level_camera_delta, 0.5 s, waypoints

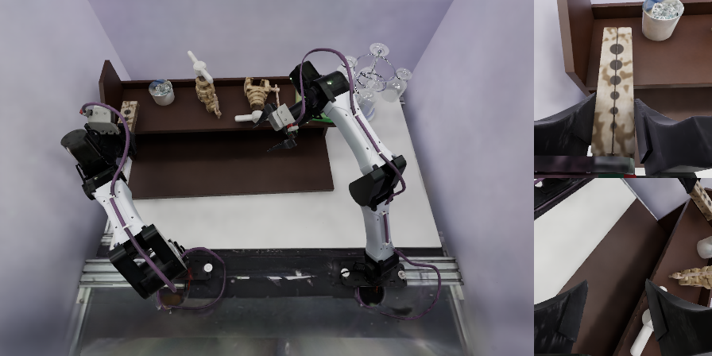R 1 674 478, -83 44 -34, -54 -48 70, 74. L -413 713 513, -3 25 97, 100 3 3, 44. Camera 971, 1 89 46, 100 -2 0

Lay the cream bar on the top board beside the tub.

R500502501500500500500 L495511575500496496456
